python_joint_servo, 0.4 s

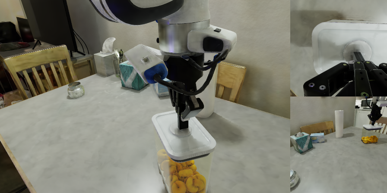R joints -9 26 -14 -103 6 129 5, 602 -242 178, 0 -1 -100, 54 84 -1, 0. Camera 297 -440 440, 62 63 -47, 68 -73 -7
arm.servo_j([-0.163, 0.453, -0.239, -1.804, 0.112, 2.251, 0.080])
arm.gripper.move(0.000)

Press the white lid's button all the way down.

arm.servo_j([-0.163, 0.454, -0.236, -1.822, 0.121, 2.259, 0.086])
